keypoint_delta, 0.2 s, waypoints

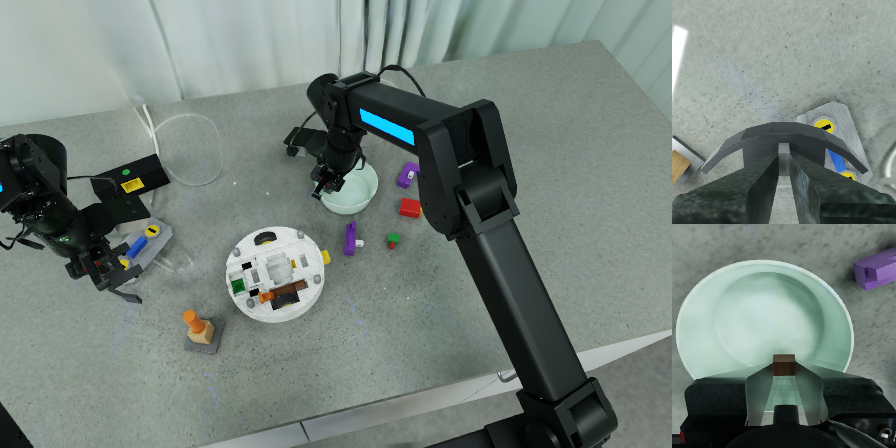R -2 679 503, -16 98 7, -45 -1 -89, 19. L -354 605 288, 0 100 0, -61 0 79, 8. Camera 713, 1 85 52, 100 -1 0

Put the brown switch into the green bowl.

R502508501492499487509500520 L500500500505500494495500506
